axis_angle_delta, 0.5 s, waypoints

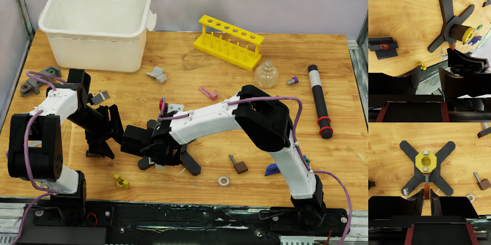R 175 62 57, 71 -7 -70, -9 -100 1, 14. L 169 201 94, 17 -53 -83, 13 -83 55, 51. Camera -668 0 1199, 64 2 -77, 3 -100 0

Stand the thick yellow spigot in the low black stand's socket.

right position: 1.9 -0.2 0.0; rotation: 0.44 -0.49 -0.75 1.1; gripper: 0.0
left rotation: -0.34 0.19 0.92 0.7; gripper: 5.1
